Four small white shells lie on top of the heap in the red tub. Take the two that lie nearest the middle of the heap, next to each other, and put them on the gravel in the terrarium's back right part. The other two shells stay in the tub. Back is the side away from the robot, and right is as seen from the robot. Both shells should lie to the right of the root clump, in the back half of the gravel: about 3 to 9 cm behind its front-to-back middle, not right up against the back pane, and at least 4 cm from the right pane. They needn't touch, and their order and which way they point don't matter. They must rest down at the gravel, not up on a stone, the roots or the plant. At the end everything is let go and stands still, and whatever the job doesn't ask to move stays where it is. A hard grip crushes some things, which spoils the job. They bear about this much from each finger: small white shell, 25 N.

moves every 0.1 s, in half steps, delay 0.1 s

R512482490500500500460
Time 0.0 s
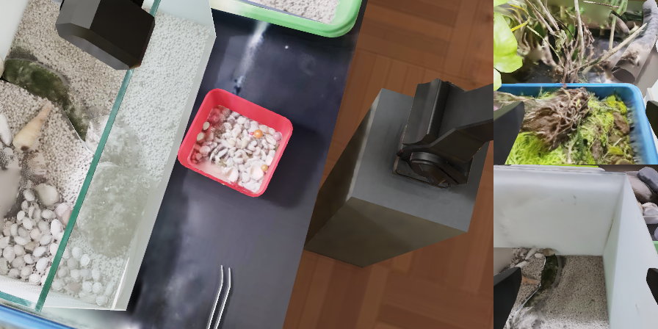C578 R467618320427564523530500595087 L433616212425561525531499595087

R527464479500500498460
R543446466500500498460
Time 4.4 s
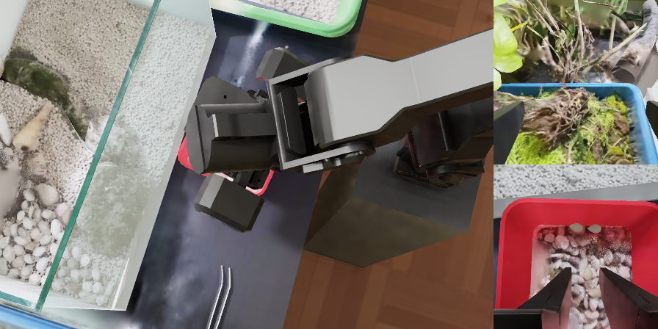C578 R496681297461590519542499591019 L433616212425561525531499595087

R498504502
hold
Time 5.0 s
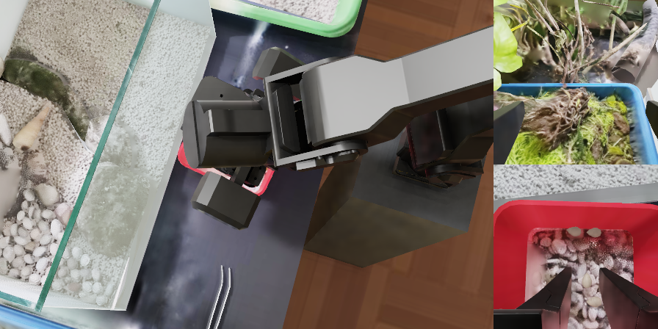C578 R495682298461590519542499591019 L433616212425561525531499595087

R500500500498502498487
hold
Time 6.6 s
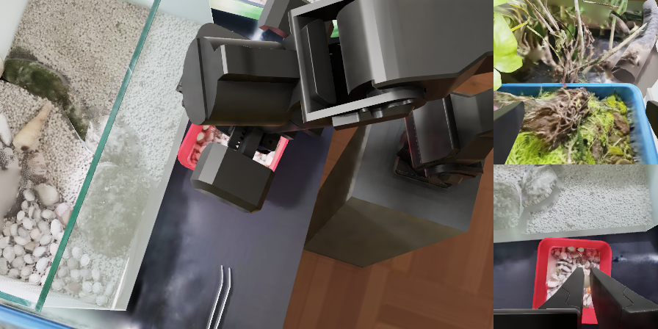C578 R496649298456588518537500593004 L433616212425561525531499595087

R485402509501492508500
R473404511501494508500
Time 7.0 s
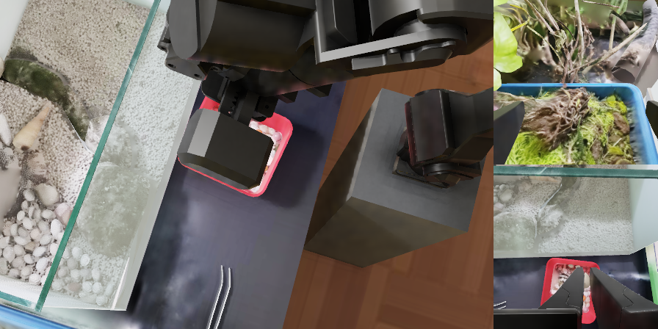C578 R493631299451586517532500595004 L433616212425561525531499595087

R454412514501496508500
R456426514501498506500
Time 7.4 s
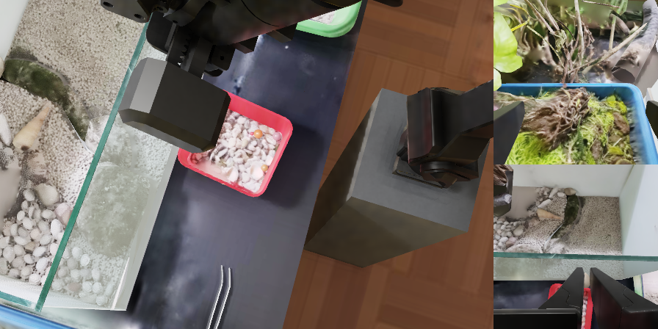C578 R485614302446583517530500595004 L433616212425561525531499595087

R492490503
hold
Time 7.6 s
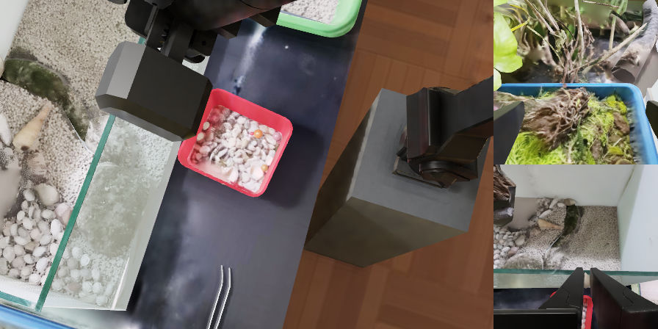C578 R482610303445582517530500595004 L433616212425561525531499595087

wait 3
R486510502502502498500
R451536509503502493500
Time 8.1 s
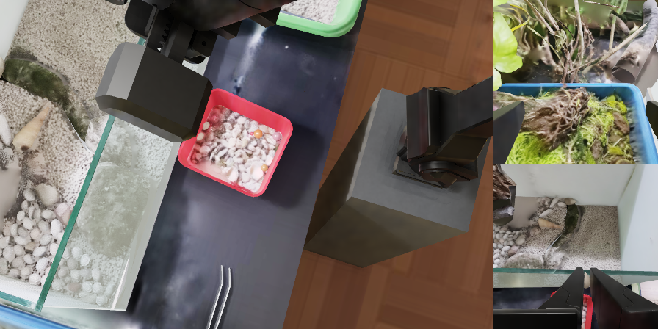C578 R481610303445582517530500595004 L433616212425561525531499595087

R410572518504504489500
R381612529503506485500
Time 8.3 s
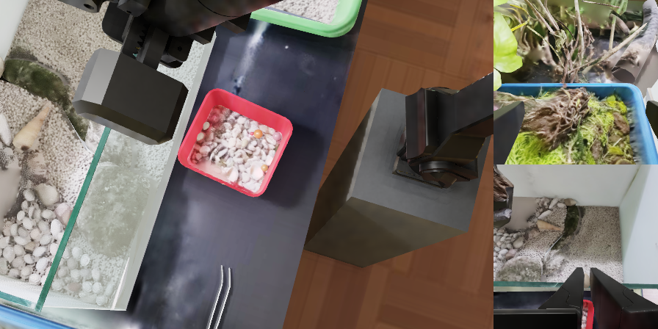C578 R475615304448583518530499595004 L433616212425561525531499595087

R375646539505506483500
R384668545505506483500
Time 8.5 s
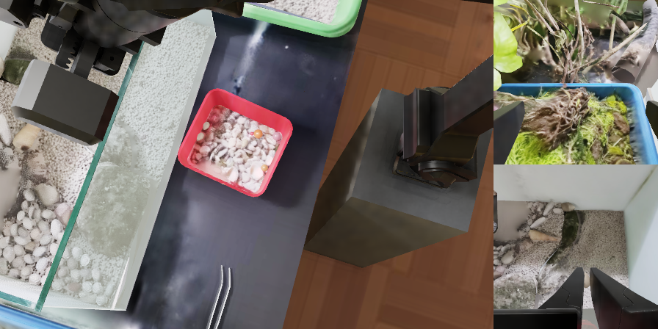C578 R463627307453586520532496595004 L433616212425561525531499595087

R404676543505506483500
R432666539503506485500
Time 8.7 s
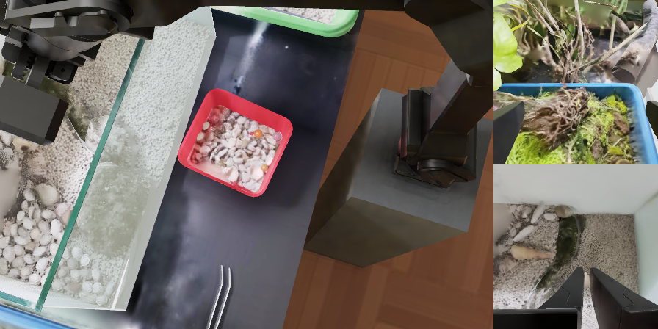C578 R452645312459588523534492594004 L433616212425561525531499595087

R459636532504504487500
R479586520503502491500
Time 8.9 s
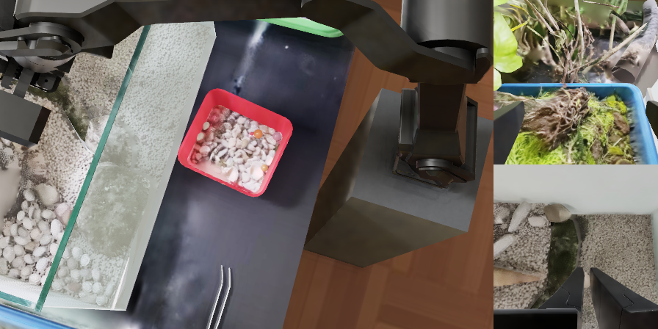C578 R446661316464590524535489593004 L433616212425561525531499595087

R494534509
R500506502
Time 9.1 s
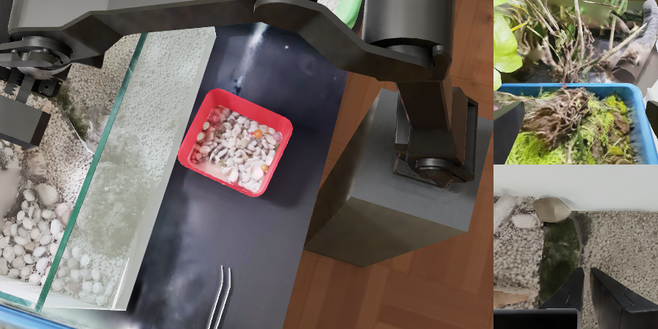C578 R444668317466591525535488593004 L433616212425561525531499595087

hold
hold
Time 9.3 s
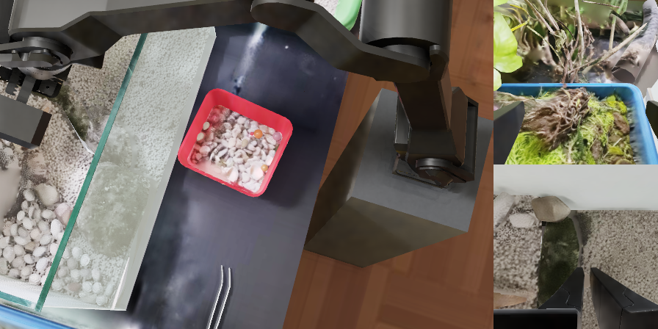C578 R444669317466591525535487593004 L433616212425561525531499595087

hold
R497522515506504499500
R495562540513508496500
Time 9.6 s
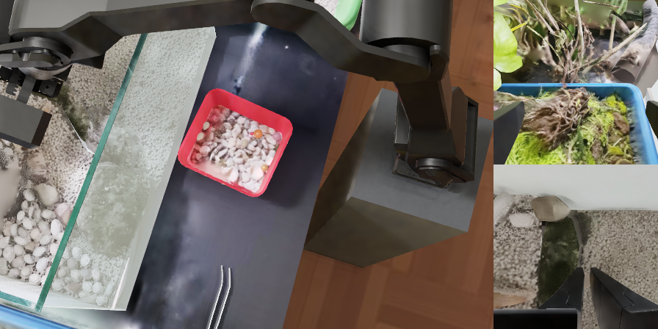C578 R444669318466591526536487593004 L433616212425561525531499595087

R498572545517510495500
R503542526509506496500
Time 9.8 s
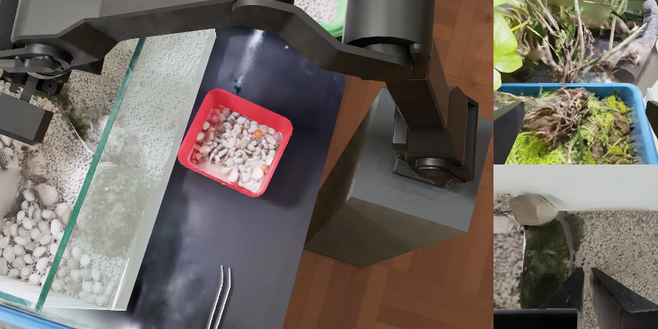C578 R444674320468590530537483591004 L433616212425561525531499595087

R499510506
hold
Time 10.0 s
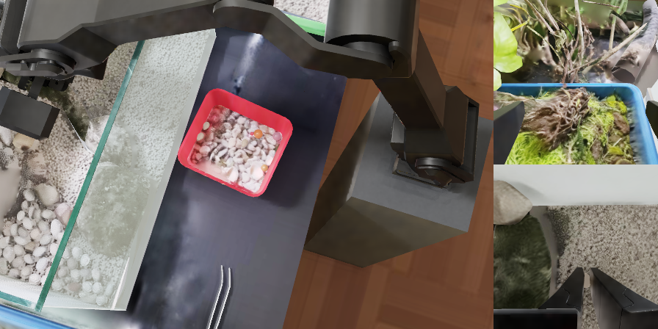C578 R444679324470589535539478589004 L433616212425561525531499595087

hold
hold
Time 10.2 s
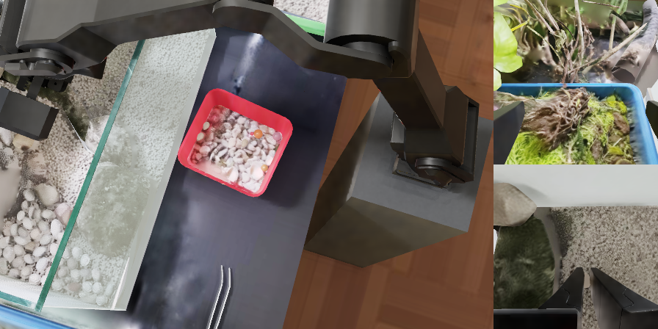C578 R444679324470589534539479589004 L433616212425561525531499595087

hold
R500500500500500500508
R500500498500500500508
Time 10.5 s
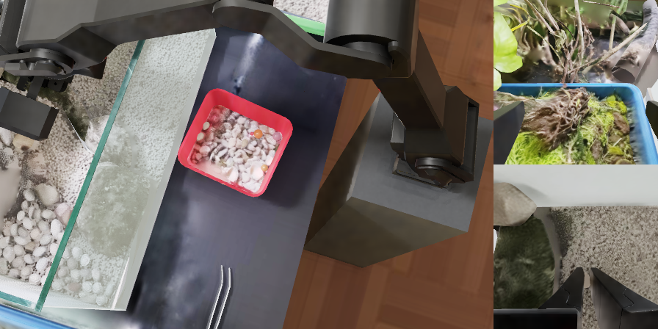C578 R444679324470589534539479589005 L433616212425561525531499595087

R500500500500500500505
hold
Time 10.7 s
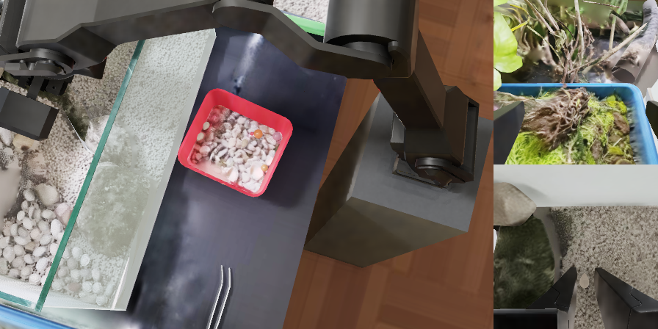C578 R444679324470589534539479589013 L433616212425561525531499595087

hold
hold
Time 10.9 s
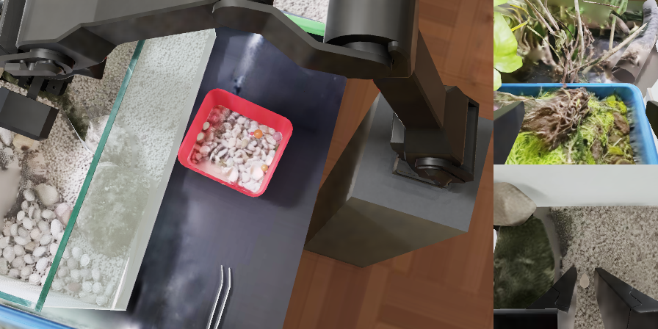C578 R444679324470589534539479589012 L433616212425561525531499595087

R502490498
R501480496498498500500
R503462491494496503500
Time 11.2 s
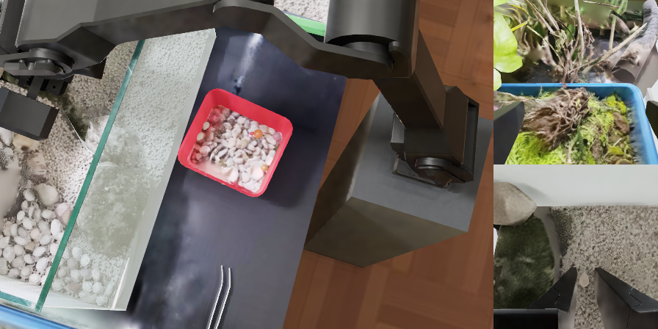C578 R444679324470589534539479590012 L433616212425561525531499595087

R503452485491496504500
R506436475485492507500
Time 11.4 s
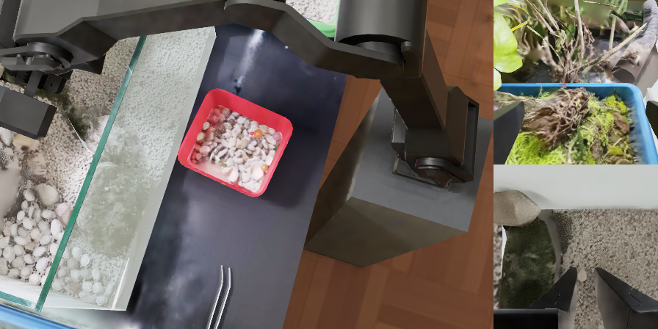C578 R444674323469590532538481590012 L433616212425561525531499595087

R512426463481490509500
R522414464484490511500
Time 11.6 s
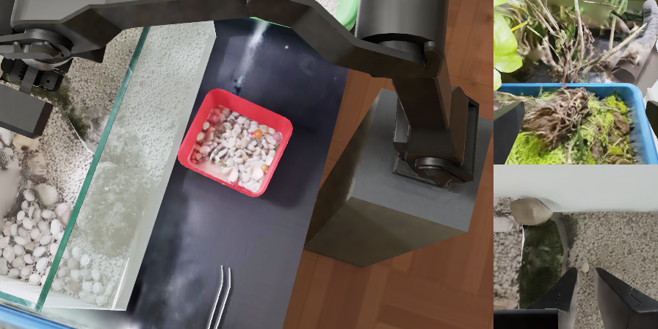C578 R445668320466590526536487592012 L433616212425561525531499595087

R531406468488494512500
R538400475494496513508
